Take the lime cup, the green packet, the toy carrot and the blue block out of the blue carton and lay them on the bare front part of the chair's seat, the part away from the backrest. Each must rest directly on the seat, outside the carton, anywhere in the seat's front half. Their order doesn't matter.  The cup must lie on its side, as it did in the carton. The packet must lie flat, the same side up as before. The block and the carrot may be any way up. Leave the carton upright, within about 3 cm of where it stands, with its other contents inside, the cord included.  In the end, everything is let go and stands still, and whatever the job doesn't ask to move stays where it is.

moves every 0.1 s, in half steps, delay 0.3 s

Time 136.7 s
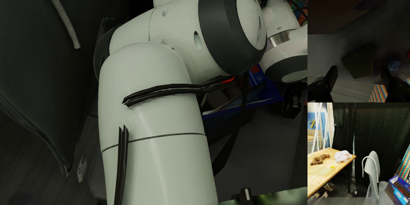C566 R567793382492600501513500599075e500648333

R487334494499506508500
R480382489497504509500
R476428488497504509500
R477468486497504507500
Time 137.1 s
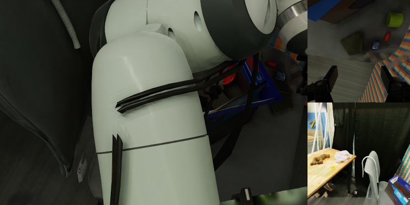C566 R572774385493600502513499599075e500635332

R484490487497504505500
R488494490497504505500
R491492495
R494490499
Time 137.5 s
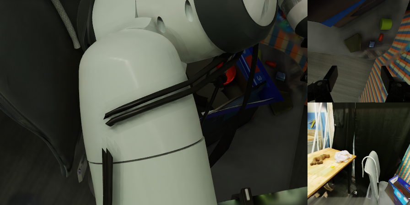C566 R571760385491600502513499599075e498624330

R496490501
R498492502
R498494502
hold
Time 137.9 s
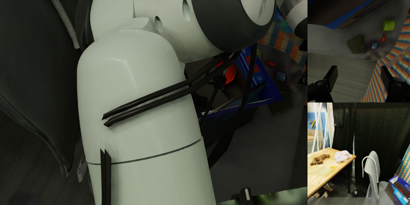C566 R570760383490599501515500599075e497624330

hold
hold
hold
hold
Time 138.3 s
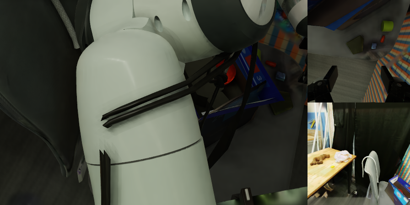C566 R569759384489599501515501599075e497623330

hold
hold
hold
hold
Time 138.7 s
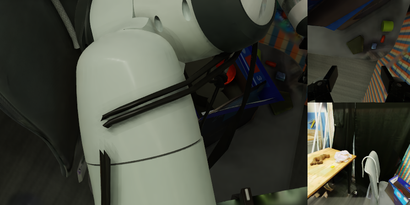C566 R569759384489599501515501599075e497623330

hold
hold
hold
hold
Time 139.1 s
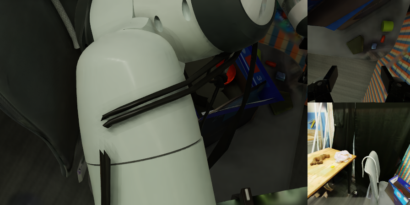C566 R569759384489599501515501599075e497623330

hold
hold
hold
hold
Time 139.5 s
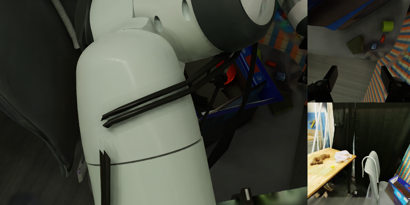C566 R569759384489599501515501599075e497623330

done
